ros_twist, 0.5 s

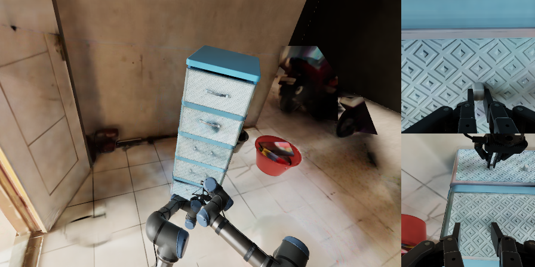R 579 -146 437, 60 -22 -77, 28 96 -6, 39. L 710 -129 132, 92 -31 -22, -32 -95 0, 14. Camera -272 144 1465, 81 -14 -57, -5 -98 17

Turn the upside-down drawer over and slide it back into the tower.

right_twist: {linear: {x: 0.000, y: 0.000, z: 0.000}, angular: {x: 0.00, y: 0.00, z: 0.00}}
right_gripper: {position: 0.040}
left_twist: {linear: {x: 0.019, y: -0.007, z: 0.000}, angular: {x: 0.00, y: 0.00, z: 0.00}}
left_gripper: {position: 0.000}
